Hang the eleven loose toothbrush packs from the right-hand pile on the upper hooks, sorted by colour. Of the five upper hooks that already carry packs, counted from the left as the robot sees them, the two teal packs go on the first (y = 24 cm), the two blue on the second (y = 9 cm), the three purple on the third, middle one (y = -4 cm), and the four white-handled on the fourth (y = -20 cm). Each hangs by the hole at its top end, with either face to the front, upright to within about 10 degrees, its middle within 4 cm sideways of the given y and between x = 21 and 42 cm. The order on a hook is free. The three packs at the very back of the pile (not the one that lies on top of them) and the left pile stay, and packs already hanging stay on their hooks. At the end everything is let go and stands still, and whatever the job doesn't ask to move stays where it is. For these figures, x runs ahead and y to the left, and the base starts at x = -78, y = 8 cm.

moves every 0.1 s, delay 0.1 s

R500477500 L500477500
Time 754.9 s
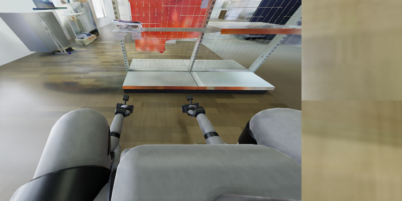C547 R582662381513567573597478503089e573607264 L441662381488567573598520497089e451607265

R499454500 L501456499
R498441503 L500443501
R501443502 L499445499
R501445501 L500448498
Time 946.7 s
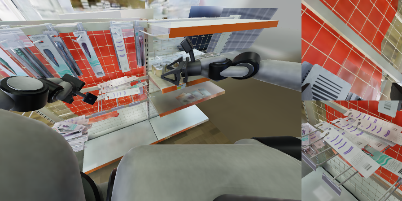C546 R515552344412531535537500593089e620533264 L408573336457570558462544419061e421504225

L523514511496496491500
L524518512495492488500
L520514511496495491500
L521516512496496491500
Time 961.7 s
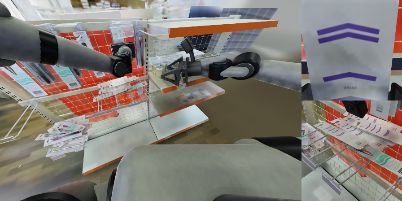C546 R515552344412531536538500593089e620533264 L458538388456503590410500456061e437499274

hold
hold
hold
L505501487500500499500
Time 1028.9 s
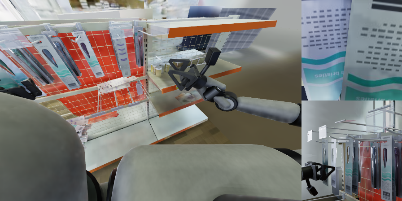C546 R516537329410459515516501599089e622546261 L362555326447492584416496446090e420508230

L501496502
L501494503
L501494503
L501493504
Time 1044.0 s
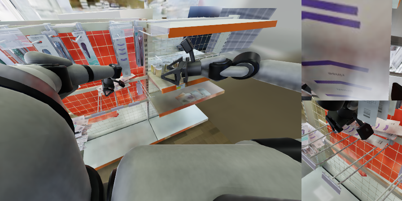C546 R515552344412531535538501593089e619534264 L419608372455589493539512409065e438530295

hold
hold
hold
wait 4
L500501500500500500511
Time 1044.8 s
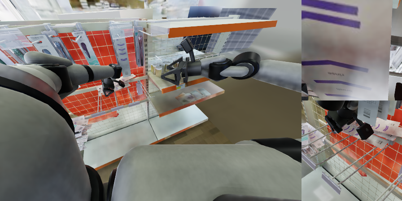C546 R515552344412531535538501593089e619534264 L419608372455589493539512409068e438530295

L500501500500500500511
L500501500500500500506
hold
hold
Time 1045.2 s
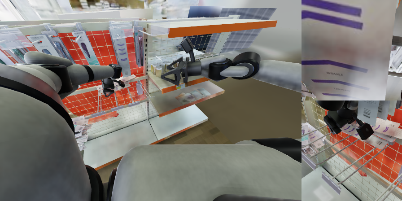C546 R515552344412531535538501593089e619534264 L419608372455589493539512409078e438530295

hold
hold
hold
hold
hold
L500500501
L500499500
L500499500
L499498500
hold
L499499500
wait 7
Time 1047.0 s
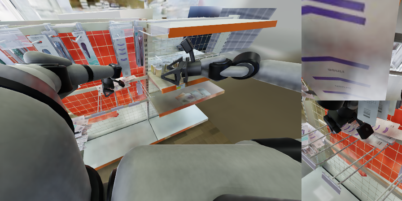C546 R515552344412531535538501593089e619534264 L419608372455589493539512409078e438530295

hold
L499500499
L499499499
L500498500
hold
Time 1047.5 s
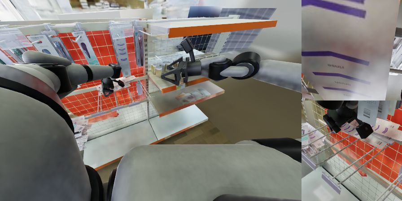C546 R515552344412531535538501593089e619534264 L418608372455589493539513409078e438530295

L501499500
L501499500
L500498500
hold
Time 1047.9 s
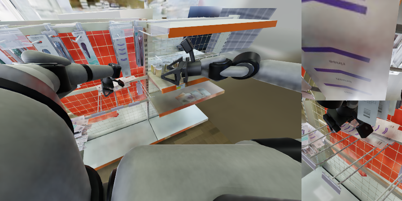C546 R515552344412531535538501593089e619534264 L418607372454589493539513409078e438529295

hold
hold
L502501499
hold
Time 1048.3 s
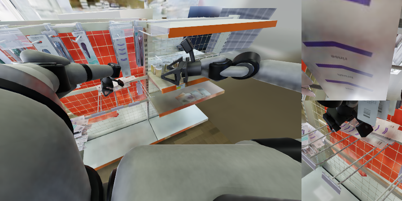C546 R515552344412531535538501593089e619534264 L418607372454589493539513409078e438529295

hold
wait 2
L500500499500500499495
L500500499500500499495
L499500499500500500490
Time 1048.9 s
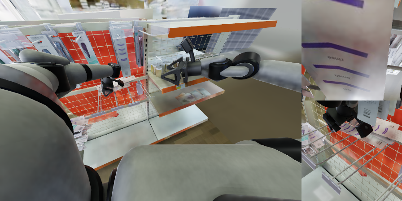C546 R515552344412531535538501593089e619534264 L418607372455589493539513409075e437529294

L500500500500500500490
L501500500500500500490
L501500500500500500495
hold
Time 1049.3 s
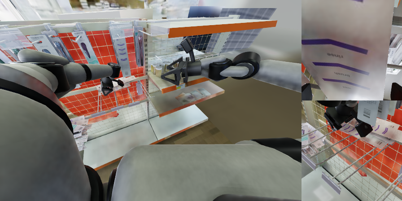C546 R515552344412531535538501593089e619534264 L418606371455589493539513409061e437529294

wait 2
L500503500
L499504499
L498505499
L499506500
L499505499
L498503500
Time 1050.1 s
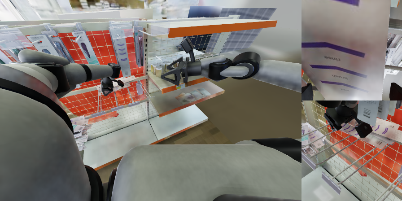C546 R515552344412531535538501593089e619534264 L418607371455589492539512409060e437529294

L498502501
L499502501
hold
hold
hold
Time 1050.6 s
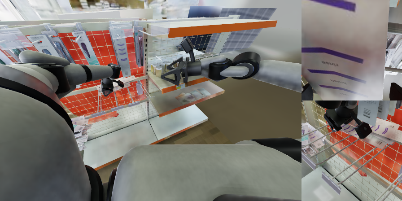C546 R515552344412531535538501593089e619534264 L418608371455589492539512409060e437529294

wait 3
L500500500500500500495
L500500500500500500495
L500500500500500500491
L500500500500500500493
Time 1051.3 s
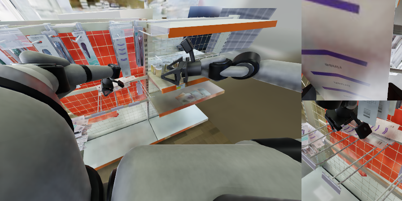C546 R515552344412531535538501593089e619534264 L418608371455589493539512409053e437530294

hold
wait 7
L501500498
L502500496
L503500492
